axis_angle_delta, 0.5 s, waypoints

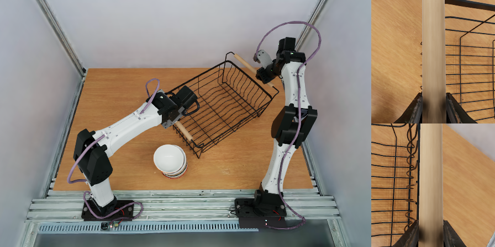R 538 -348 192, 50 19 -84, 56 -82 14, 19. L 332 54 194, 54 8 -84, 55 -79 28, 20. Camera -151 2 941, 51 -1 -86, -1 -100 1

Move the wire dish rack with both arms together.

right rotation: 0.16 -0.95 -0.28 0.4; gripper: 0.0
left position: 0.0 0.0 0.3; rotation: 0.64 -0.46 0.62 0.1; gripper: 0.0
